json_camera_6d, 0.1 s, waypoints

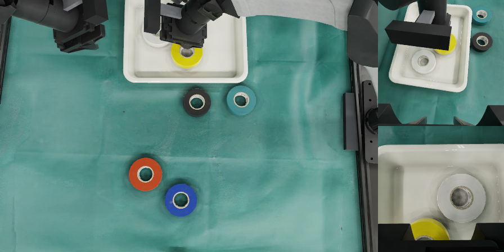R -2 -204 813, -43 15 89, 1 -99 17, 24. L -196 -179 676, 54 3 84, 14 98 -12, 41. Camera 797, 4 -17 -98
{"right": {"position": [-0.002, -0.204, 0.813], "rotation": [-0.902, -0.076, -0.425, 0.005, -0.986, 0.166], "gripper": 0.024}, "left": {"position": [-0.196, -0.179, 0.676], "rotation": [0.833, -0.181, -0.523, 0.140, 0.983, -0.118], "gripper": 0.041}}

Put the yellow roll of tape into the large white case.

{"right": {"position": [-0.002, -0.202, 0.818], "rotation": [-0.903, -0.076, -0.423, 0.000, -0.984, 0.177], "gripper": 0.000}, "left": {"position": [-0.195, -0.179, 0.675], "rotation": [0.834, -0.179, -0.523, 0.138, 0.984, -0.115], "gripper": 0.042}}
